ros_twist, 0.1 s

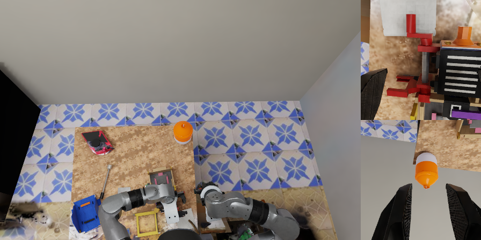R 245 -91 283, 51 8 -86, -17 99 -1, 29. L 207 22 78, -12 -15 -98, -19 97 -13, 81. Camera 73 13 1146, 44 -3 -90, -3 -100 2

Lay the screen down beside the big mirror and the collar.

right_twist: {linear: {x: 0.002, y: 0.002, z: 0.013}, angular: {x: 0.00, y: -0.06, z: 0.00}}
right_gripper: {position: 0.028}
left_twist: {linear: {x: -0.069, y: -0.093, z: -0.038}, angular: {x: 0.12, y: 0.26, z: -0.06}}
left_gripper: {position: 0.082}
